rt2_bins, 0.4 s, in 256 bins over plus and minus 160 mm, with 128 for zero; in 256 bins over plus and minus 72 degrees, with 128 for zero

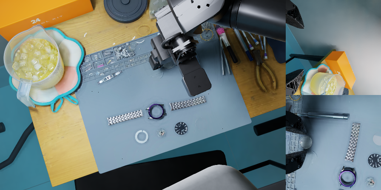R 422 -85 13, 0 0 -100, -26 97 0, 39. L 376 446 167, 75 -29 -59, -38 -92 -3, 92. Camera 192 19 962, 16 -3 -99, -17 -99 0

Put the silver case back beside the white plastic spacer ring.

0 128 129 129 128 128 128 185 128 128 128 128 128 128 0
